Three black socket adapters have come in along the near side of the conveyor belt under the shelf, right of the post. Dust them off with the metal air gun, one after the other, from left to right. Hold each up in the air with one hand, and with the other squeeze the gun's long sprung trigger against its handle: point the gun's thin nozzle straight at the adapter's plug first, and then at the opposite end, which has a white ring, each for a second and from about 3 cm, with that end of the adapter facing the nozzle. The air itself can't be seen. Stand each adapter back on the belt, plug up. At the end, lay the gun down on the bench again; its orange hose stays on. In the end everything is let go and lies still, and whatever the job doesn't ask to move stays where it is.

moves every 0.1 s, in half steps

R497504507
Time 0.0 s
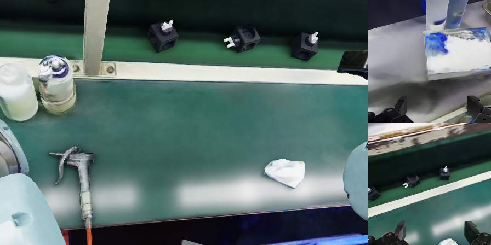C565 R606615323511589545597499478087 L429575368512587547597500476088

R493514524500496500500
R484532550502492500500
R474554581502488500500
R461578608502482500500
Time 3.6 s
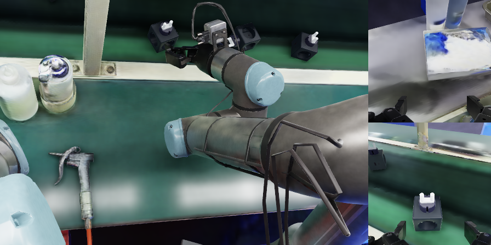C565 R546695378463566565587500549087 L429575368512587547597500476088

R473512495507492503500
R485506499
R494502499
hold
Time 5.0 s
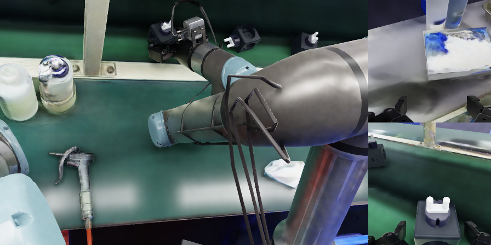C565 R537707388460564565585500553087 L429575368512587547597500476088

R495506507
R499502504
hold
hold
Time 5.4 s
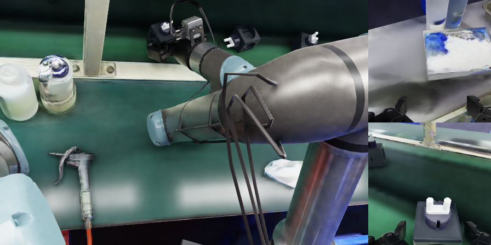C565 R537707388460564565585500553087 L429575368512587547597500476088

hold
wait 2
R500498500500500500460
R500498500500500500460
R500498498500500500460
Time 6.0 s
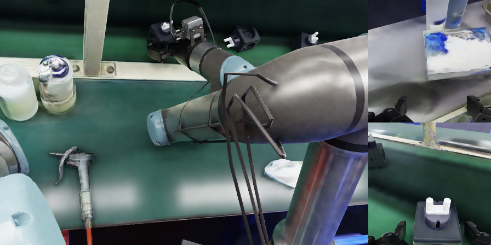C565 R537707388460564565585500553082 L429575368512587547597500476088

R500498498
R500500500500500500460
R500500500500500500460
R500500500500500500460
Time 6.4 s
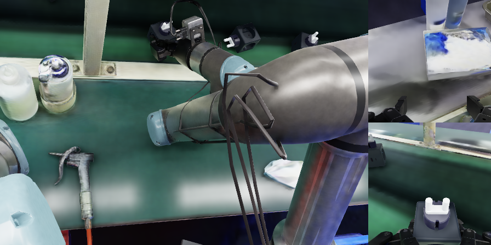C565 R537707388460564565585500553059 L429575368512587547597500476088

R500500500500500500460
R500500500500500500460
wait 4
R497478496
R496456493
R485440468491502506490
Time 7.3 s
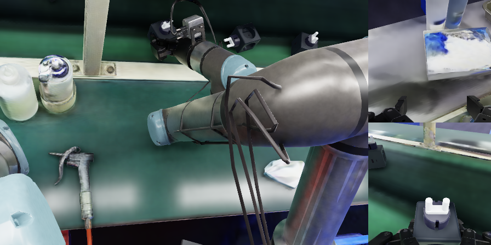C565 R537705388460564565585500552059 L429575368512587547597500476088

R472430444482506514490
R458418413470512522490
R446410386461516528490
R443410381457518531490
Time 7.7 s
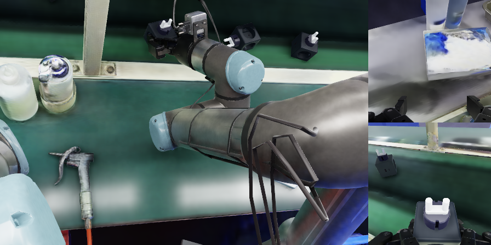C565 R532695379457568560587512548059 L429575368512587547597500476088

R445414381457518531490
R459438410455534538490
R473460438452548546490
R485478464443574561490
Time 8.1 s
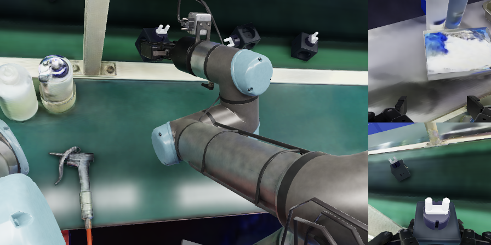C565 R527687368453571553588534532059 L429575368512587547597500476088

R492490481433596573490
R496496491425612583490
R497498496418622588490
R500500498416626590490
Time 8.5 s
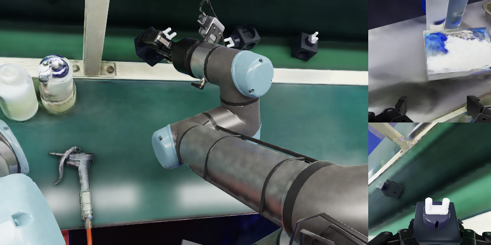C565 R526686366453571552575564481059 L429575368512587547597500476088

R500500500415630593490
R500500500413632595490
R498500500412634598490
R498500500410636600490
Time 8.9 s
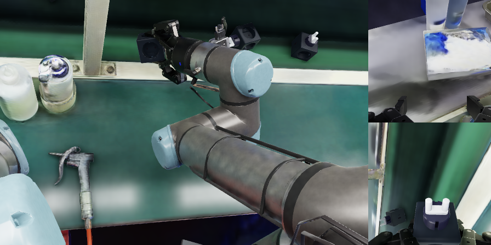C565 R526686366453571552526567431059 L429575368512587547597500476088

R498500500408638600490
R498500500407640603490
R498500500405644605490
R498500500403646605490
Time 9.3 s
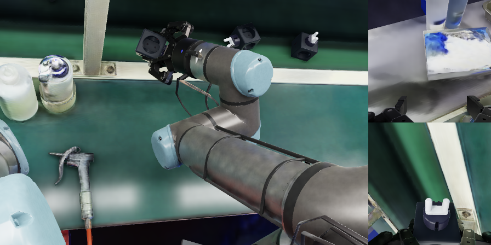C565 R526686366453572552465538415059 L429575368512587547597500476088

R500500500401648608490
R500498500401650608490
R500498500400652610490
R500498500405644605490
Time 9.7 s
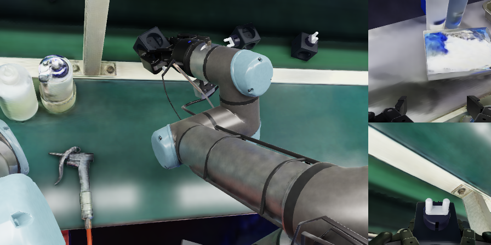C565 R526686366453572551420491440059 L429575368512587547597500476088

R500498502412636598490
R500498502430606577490
R498498502450576555490
R498498502468548535490
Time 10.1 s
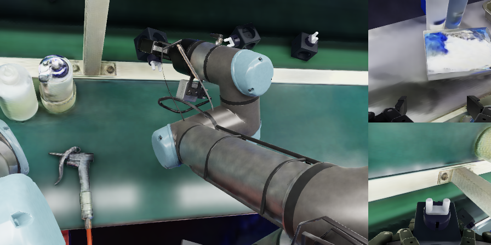C565 R526686366453572552413452487059 L429575368512587547597500476088

R498500502483526518490
R500500500492512510490
R500500500497506505490
hold
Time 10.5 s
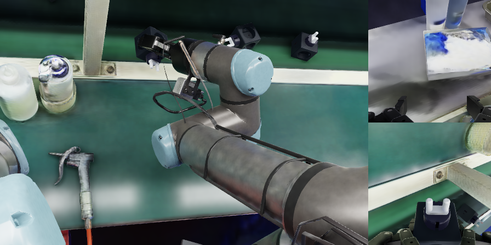C565 R526686366453571552415447496059 L429575368512587547597500476088

hold
hold
hold
hold
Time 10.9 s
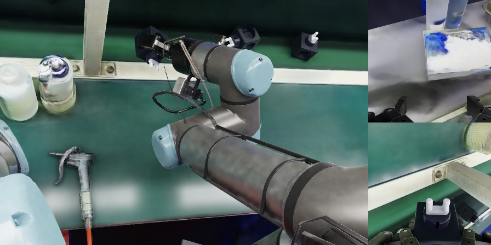C565 R526686366453571552416446497059 L429575368512587547597500476088

R489498484
R460488445498498498490
R429478392
R407468341
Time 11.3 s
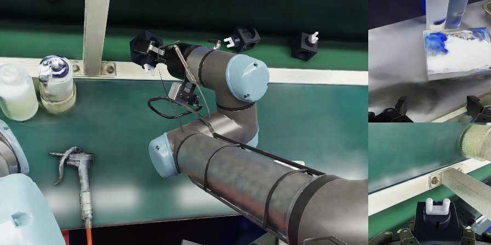C565 R522685360453572551416447497059 L429575368512587547597500476088

R406468309
R421474310
R445482342500500502490
R468490392
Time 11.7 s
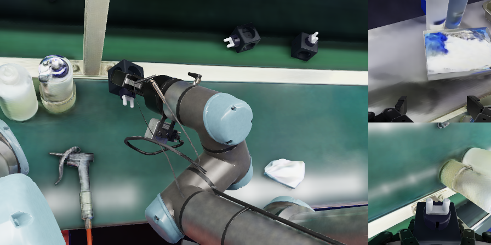C565 R512682338453572551415447497059 L429575368512587547597500476088

R483494436
R493496467
R497498484
R499498494
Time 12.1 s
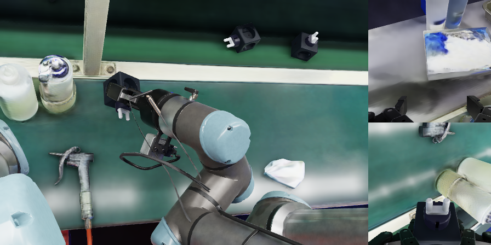C565 R510681333452572551416446497059 L429575368512587547597500476088

hold
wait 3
L508506498
L529522494497500495500
L564546485492500491500
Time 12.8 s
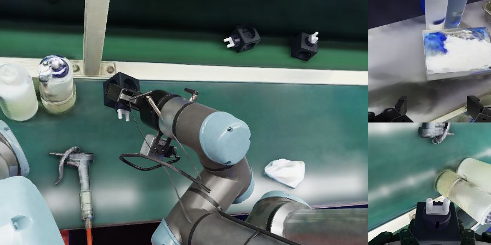C565 R510681332452572551416446497059 L431576368512587547597499476088

L605576473485500485500
L642606455478500482500
L674634432473500479500
L697660403467500478500
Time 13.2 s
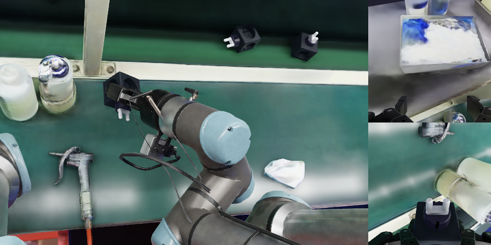C565 R510681332452572551416446497059 L446587363519590540597490476088

L657628417474500483500
L660642394471500486500
L660654372467500488500
L625624391474500493500
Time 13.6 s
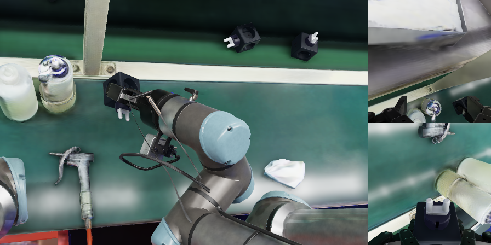C565 R510681332452572551416446497059 L467605351525592528596481478088

L628640368471500496500
L622648347471500498500
L618660327469498500500
L588626360476498501500
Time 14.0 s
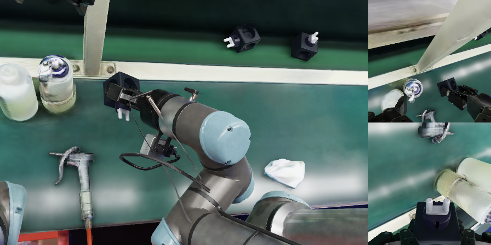C565 R510681332452572551416446497059 L482622334527595517595476481088

L573624357476498503500
L556614366478498504500
L546604376483498506500
L533582399487500505500
